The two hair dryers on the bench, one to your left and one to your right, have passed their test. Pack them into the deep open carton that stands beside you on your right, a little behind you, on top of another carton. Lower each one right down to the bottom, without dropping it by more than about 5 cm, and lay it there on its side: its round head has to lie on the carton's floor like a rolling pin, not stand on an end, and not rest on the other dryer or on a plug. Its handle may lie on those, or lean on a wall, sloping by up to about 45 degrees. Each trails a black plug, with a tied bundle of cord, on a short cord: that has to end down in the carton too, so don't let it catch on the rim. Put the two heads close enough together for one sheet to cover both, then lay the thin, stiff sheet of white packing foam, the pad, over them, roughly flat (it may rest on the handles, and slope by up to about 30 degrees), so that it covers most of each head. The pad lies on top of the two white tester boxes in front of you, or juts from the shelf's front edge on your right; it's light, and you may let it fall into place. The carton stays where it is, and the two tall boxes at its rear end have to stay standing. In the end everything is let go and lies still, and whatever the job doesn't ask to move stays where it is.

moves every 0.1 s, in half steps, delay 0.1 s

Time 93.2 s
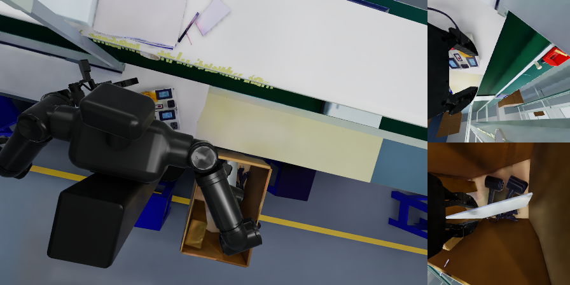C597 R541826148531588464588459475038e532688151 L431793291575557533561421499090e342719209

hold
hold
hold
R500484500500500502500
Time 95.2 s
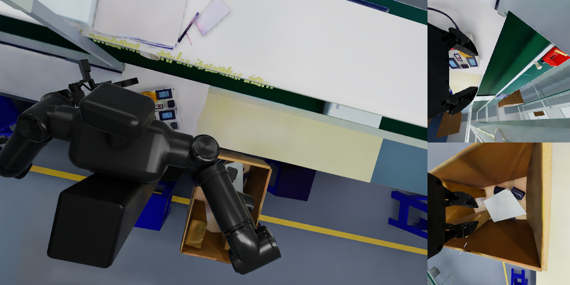C597 R538798150520592467592470474039e536656157 L431793291575557533561421499090e342719209

hold
R513502491514492501540
R525504479530486500540
R522500455528484501531
R518502457524480503513
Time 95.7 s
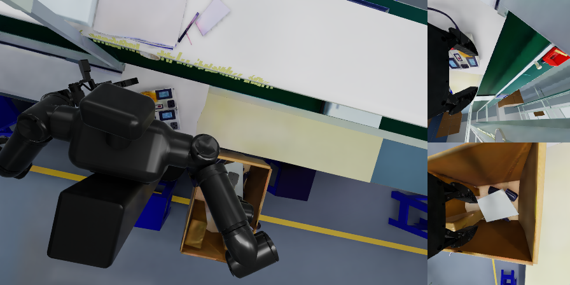C597 R542799151522596484594475477072e533652157 L431793291575557533561421499090e342719209

R520508463522476501500
R518512465522474501500
R514518471518470501500
R513522473514468499500
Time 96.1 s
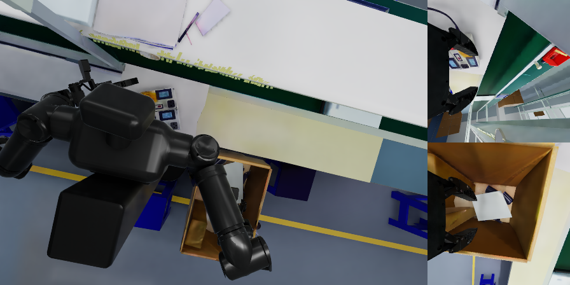C597 R546801145521598506598479493080e529655155 L431793291575557533561421499090e342719209

R509528480512466499500
R507532484510464497500
R507540490508464494500
R506546492506464492500
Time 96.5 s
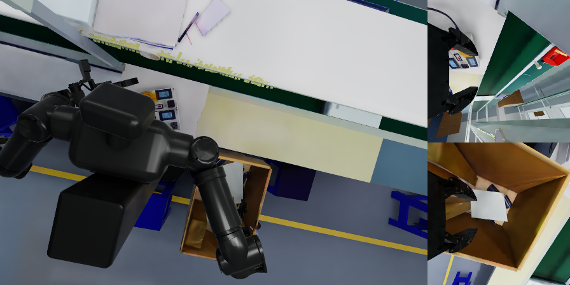C597 R547806142519596520596477517080e528665151 L431793291575557533561421499090e342719209

R506552498505464490500e495566490
R506556500503466490500
R506560502499466490500
R504562502497464488500
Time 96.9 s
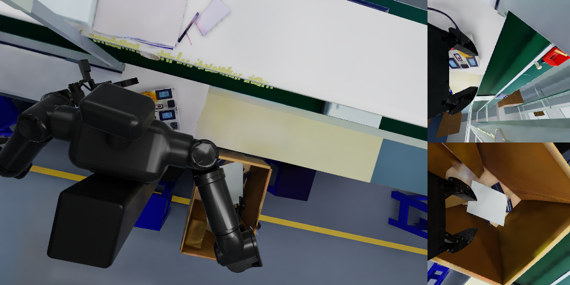C597 R548817141519594527586471542080e527679149 L431793291575557533561421499090e342719209

R508564504495466488500
R508566502491466487500
R512564509491466487500
R509564511491468487500
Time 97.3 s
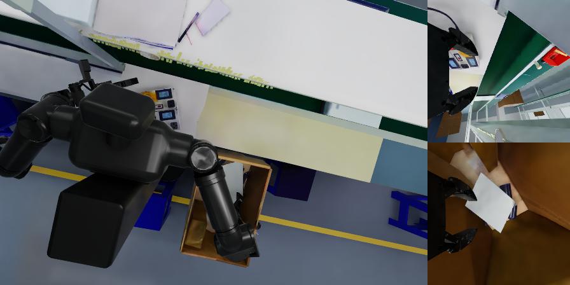C597 R549830140520594526569467565080e528690150 L431793291575557533561421499090e342719209

R511564511487468487500
R511564513485468489500
R513564515484468491500
R517564515483468489500
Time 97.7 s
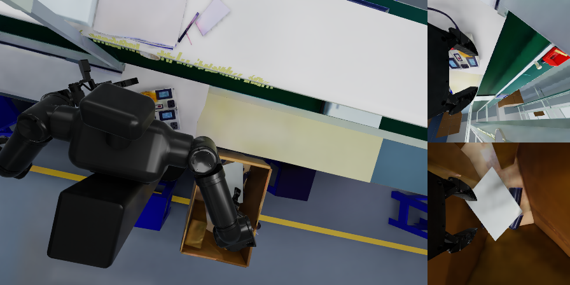C597 R552843141522595521548470583080e528700152 L431793291575557533561421499090e342719209

R519564515479470489500
R517562517478472493500
R509536515488484495500
R511530513488486495500
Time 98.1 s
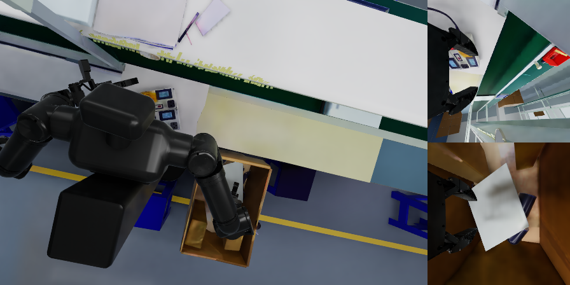C597 R555855143525596512528481594080e529710156 L431793291575557533561421499090e342719209

R512534507484484497500
R513536517488484495500
R512520509492490496500
R506516506492492500500
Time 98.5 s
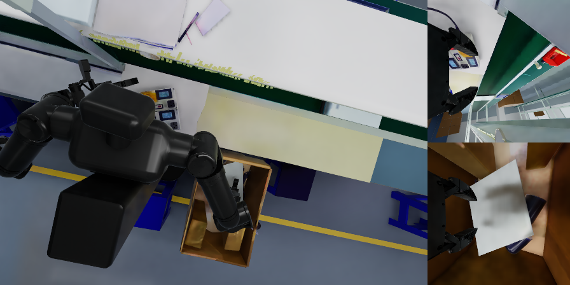C597 R558861145528596506517489598080e529715159 L431793291575557533561421499090e342719209

R506516504490492499500
R510516509492492498500
R508514506494492498500
R508512504494492500500
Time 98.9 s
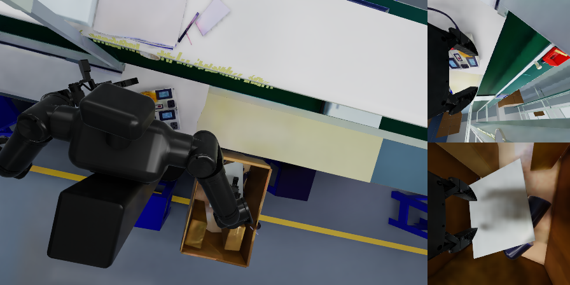C597 R559864146528596501512495599080e530718161 L431793291575557533561421499090e342719209

R508512504494492500500
R508512506494492498500
R504508504496496500500
R500504502
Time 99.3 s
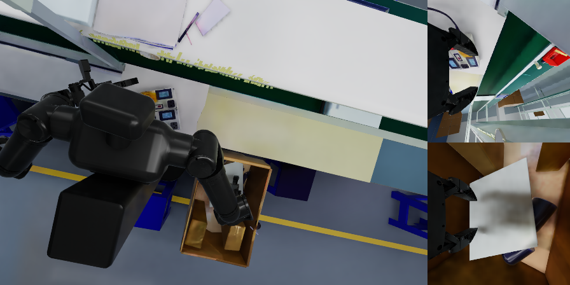C597 R561866147529596499506499600080e530720162 L431793291575557533561421499090e342719209

hold
hold
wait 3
R500506498
R498512496498500498500
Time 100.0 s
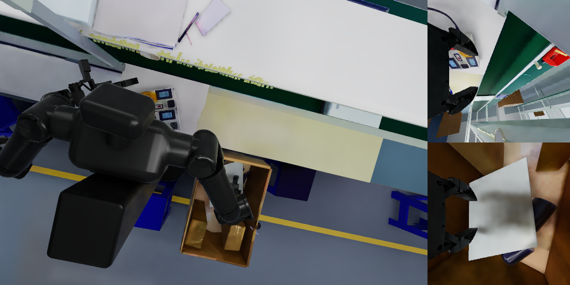C597 R561866147529596498506500600080e530721163 L431793291575557533561421499090e342719209

R496512498
R494514500
R498514498
R498514500
